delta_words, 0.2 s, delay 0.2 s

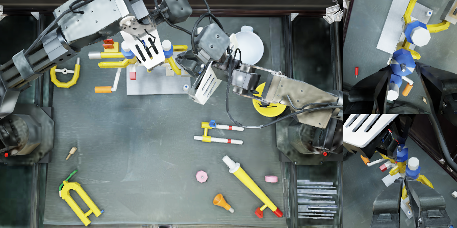R 30 548 168, -73 54 41, 53 7 84, 0. L -54 585 209, 10 99 8, 48 2 -88, 35. Camera 857, 2 100 8, 100 -2 0

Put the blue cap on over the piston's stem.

R right 0 tipaway 0 L right 1 down 1 near 5 tipaway 1 tipright 2 close 35
